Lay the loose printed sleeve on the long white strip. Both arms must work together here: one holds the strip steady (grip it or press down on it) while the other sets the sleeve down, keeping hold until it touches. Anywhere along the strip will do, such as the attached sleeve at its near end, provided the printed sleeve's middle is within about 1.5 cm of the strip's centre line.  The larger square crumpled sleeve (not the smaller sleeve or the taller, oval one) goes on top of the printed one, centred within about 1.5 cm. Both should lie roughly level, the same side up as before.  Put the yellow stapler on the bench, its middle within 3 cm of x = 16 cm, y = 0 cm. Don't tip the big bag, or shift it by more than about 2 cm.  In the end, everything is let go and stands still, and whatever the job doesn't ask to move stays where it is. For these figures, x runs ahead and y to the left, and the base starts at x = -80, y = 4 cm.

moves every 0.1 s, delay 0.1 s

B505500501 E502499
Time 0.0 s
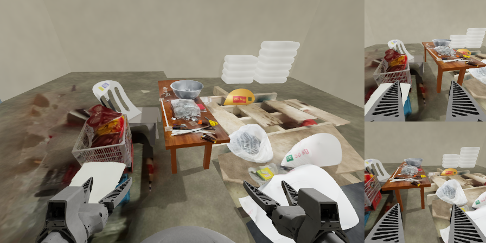C532 R570610326499536593600499502119e552560166 L441609330500532595600502500119e441558164 E500533

B510499501
B515499500
B519499500
B520499501
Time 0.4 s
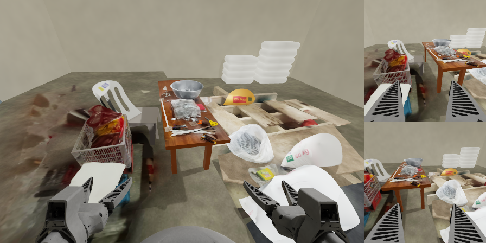C532 R570610327499536593600499502119e552560166 L441609331500532595600502500119e441558164 E500533

B521498501
B521498501
B521498501
B522497501
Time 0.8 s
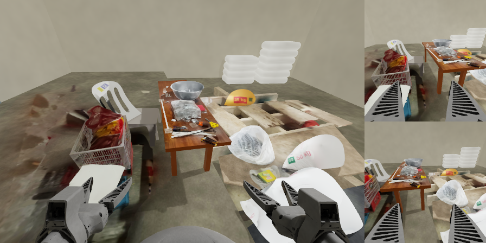C533 R569611329498536593600499502119e553560168 L440609331499532595600502500119e442559165 E500533

B522497501
B522497501
B522497501
B521497501
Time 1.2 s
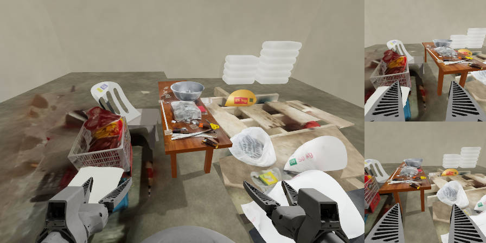C533 R564610327499536593600499501119e546559167 L435608331500532595600502499119e435558165 E500533

B521497501
B521497501
B521497501
B521497501
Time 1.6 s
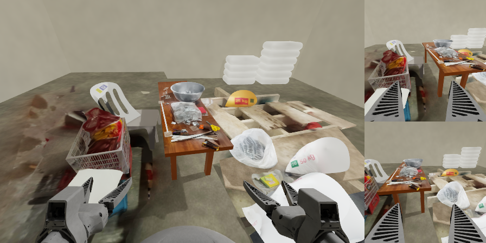C533 R569613330499536593600499502119e551562169 L439611333500532595600502500119e440561167 E500533

B522497501
B522496501
B522496501
B522496501
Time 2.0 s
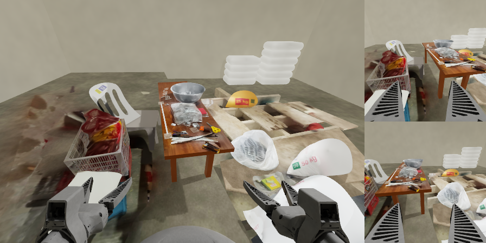C533 R569611329500536593600499500119e549560169 L439609334501532595600502498119e438559168 E500533

B521497501
B521497501
B521497501
B521497501
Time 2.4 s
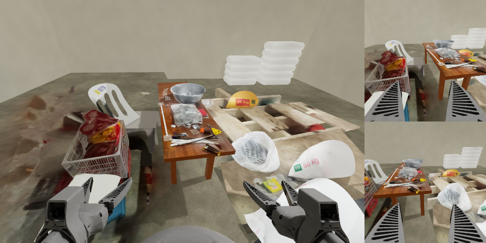C532 R570612323499536593600499501119e552562163 L441611327500532595600502500119e441560161 E500533

B521497501
B522497501
B522497501
B522497501
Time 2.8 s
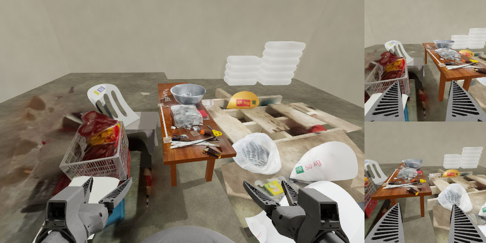C533 R568610325499536593600499501119e549560165 L439609329500532595600502499119e438558163 E500533

B522497500
B521496501
B521496501
B521496501
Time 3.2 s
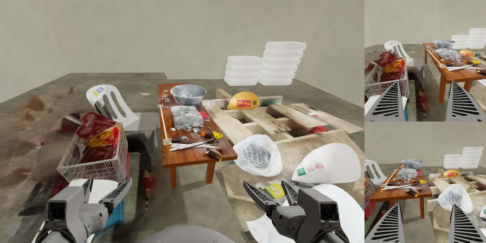C533 R568613327499536593600499501119e550562166 L439611330500532595600502500119e439561164 E500533

B521497501
B521497501
B522497501
B522497501
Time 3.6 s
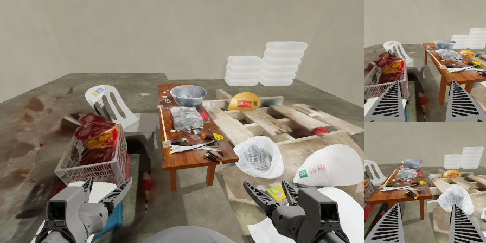C534 R570612327498536593600499503119e553562167 L440611330499532595600502501119e442561163 E500533

B522497501
B522497501
B521497501
B521497501
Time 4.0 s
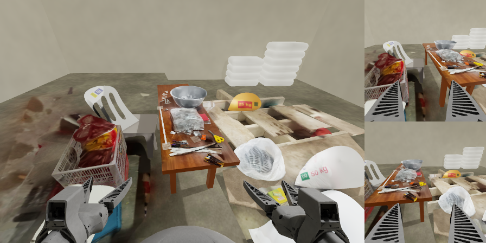C533 R567611327500536593600499500119e547561167 L438610332501532595600502499119e436559166 E500533

B521497500
B521497501
B521496501
B521496501
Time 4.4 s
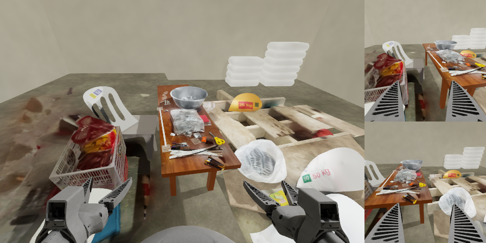C532 R569610329499536593600499502119e551559168 L440608332500532595600502500119e440558166 E500533

B522496501
B522497501
B522497501
B522497501
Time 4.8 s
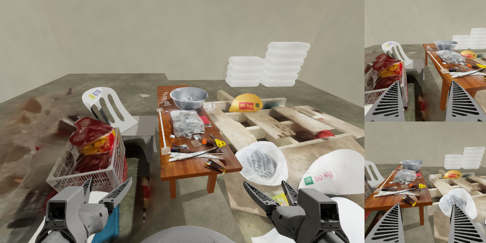C533 R570613325500536593600499501119e551562165 L441611329500532595600502499119e440561163 E500533

B521497501
B521497501
B521497501
B521497501
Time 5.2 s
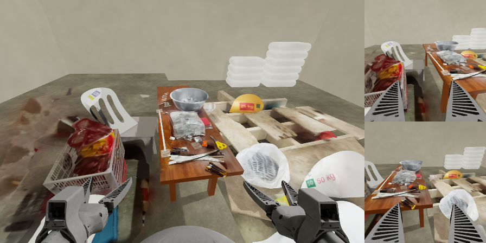C532 R567609327499536593600499502119e550559167 L438608331500532595600502500119e439557164 E500533

B521497501
B521497501
B521496501
B522496501
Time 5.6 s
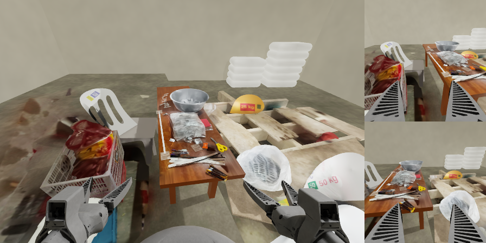C533 R571611327499536593600499501119e552561167 L441610331500532595600502499119e441559165 E500533

B522496501
B522497500
B522497501
B521497501
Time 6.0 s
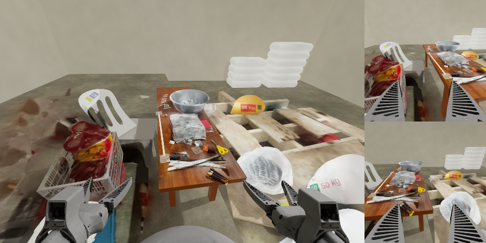C533 R567606326500536593600499500119e547555166 L438604331501532595600502498119e435554165 E500533

B521497501
B521497501
B521497501
B522497501
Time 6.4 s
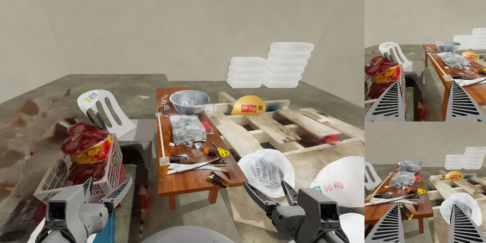C533 R570610330499536593600499502119e552560169 L440609333499532595600502500119e441558167 E500533

B522497501
B522497501
B521497501
B521496501
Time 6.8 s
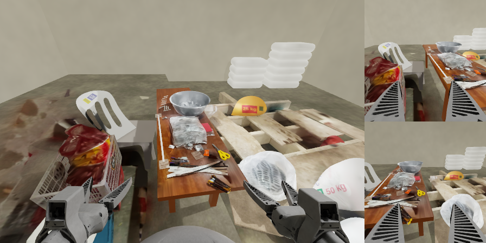C533 R569610328499536593600499501119e551559167 L440608332500532595600502500119e440558165 E500533

B521496501
B521496501
B522497501
B522497501
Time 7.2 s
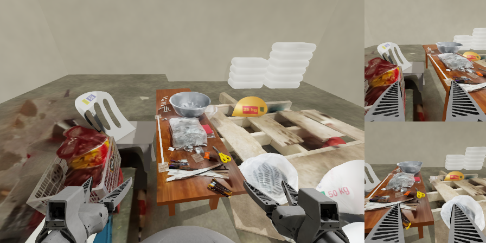C533 R569610328499536593600499501119e550560168 L439609332500532595600502500119e439558166 E500533

B522497501
B521497501
B521497501
B521497500
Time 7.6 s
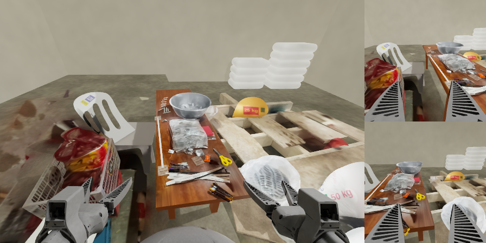C533 R570611327499536593600499502119e552561166 L440610330499532595600502500119e441559164 E500533

B521497501
B521497501
B522497501
B522496501
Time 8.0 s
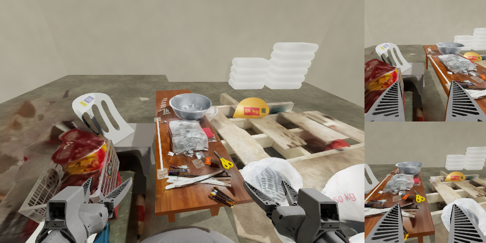C532 R571612328500536593600499501119e551561167 L441610333501532595600502499119e440560166 E500533

B522496501
B522496501
B521497501
B521497501
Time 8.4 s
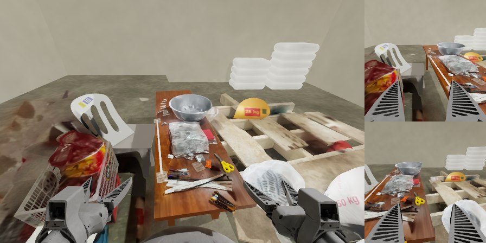C532 R568609327500536593600499501119e549559166 L439608331501532595600502499119e438557165 E500533

B521497501
B521497501
B521497501
B521497501
